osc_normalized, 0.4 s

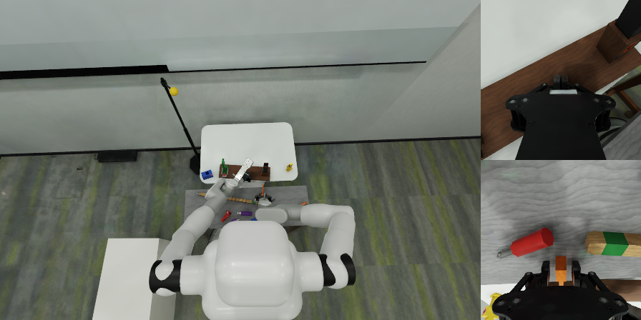R 356 -98 48, 48 -6 -87, 11 99 0, 26. L 499 -22 24, 54 -39 -75, -59 -80 -1, 2. Camera 37 14 1368, 38 0 -93, -4 -100 -2

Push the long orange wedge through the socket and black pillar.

[0.001, 0.002, -0.001, 0.000, 0.000, -0.003, 1.00, -0.002, -0.003, -0.022, 0.000, -0.001, -0.001, 0.95]
